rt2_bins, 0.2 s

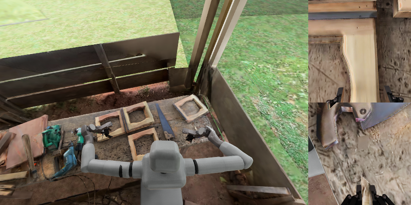R 311 -278 37, 11 40 -91, 96 -27 0, 14. L 394 497 50, 13 -45 -88, -95 -30 1, 70. Camera -120 44 1337, 56 -1 -83, -4 -100 -2

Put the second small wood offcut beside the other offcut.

0 145 105 128 128 128 128 255 127 102 148 128 127 129 1
